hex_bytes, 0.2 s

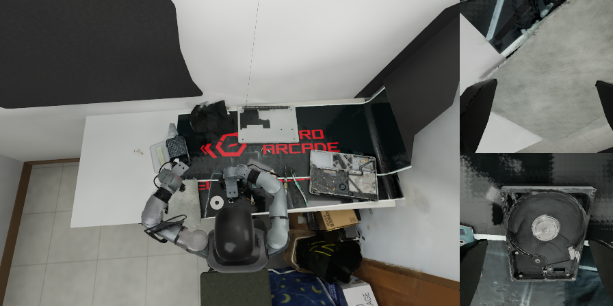R -4 1069 204, 1 100 0, -100 1 -7, 81. L -256 1013 177, 0 100 0, 81 -1 -59, 81. Camera 1096, -1 95 31, 100 1 0

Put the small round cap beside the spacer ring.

7C162373778782C85B4A2800800800800800800001
